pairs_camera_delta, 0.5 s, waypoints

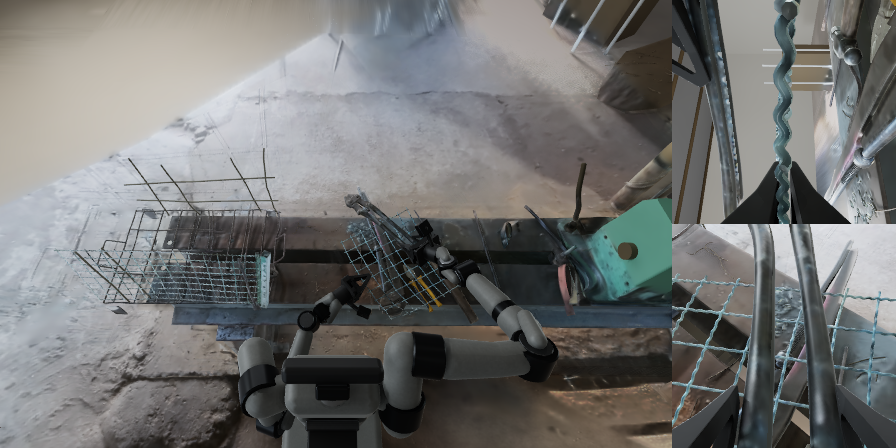R 243 62 1185, -56 -25 79, 77 -51 38, 51. L 107 181 1208, 79 -51 35, -1 55 83, 5. Camera 1231, 1 -54 -84

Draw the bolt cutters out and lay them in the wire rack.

R: position x=-83 y=-16 z=+3 rotation rx=+1.4 ry=-5.0 rz=-9.2 grip=-40 | L: position x=+0 y=+0 z=+0 rotation rx=+0.0 ry=+0.0 rz=+0.0 grip=-5
